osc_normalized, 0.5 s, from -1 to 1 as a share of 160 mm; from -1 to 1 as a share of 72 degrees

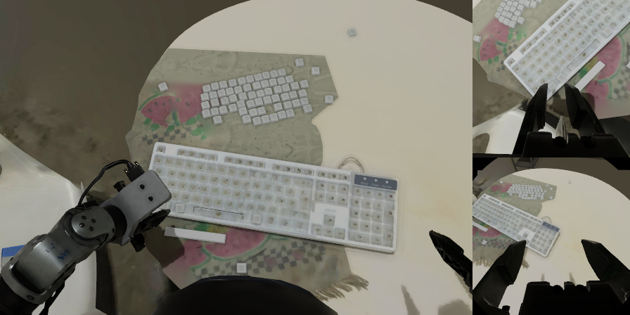R 240 -264 190, 71 36 -61, 43 -90 -4, 82. L 260 158 67, 48 -41 -77, -74 -66 -12, 24. Camera 96 17 699, 38 4 -92, 10 -100 0

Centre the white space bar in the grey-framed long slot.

[0.000, 0.000, 0.000, 0.000, 0.000, 0.000, -1.00, -0.107, -0.275, -0.014, 0.210, 0.155, -0.457, 0.41]
